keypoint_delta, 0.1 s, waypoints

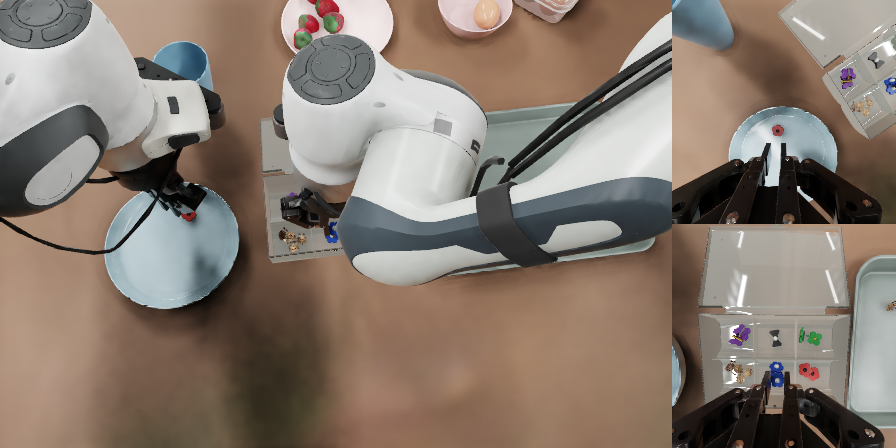R -6 708 274, 0 100 0, 99 0 12, 20. L -222 672 293, 0 100 0, 87 0 -49, 16. Camera 750, -1 93 36, 100 1 0

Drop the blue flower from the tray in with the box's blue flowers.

R500500500516500502484500498 L499500501505500498497500502
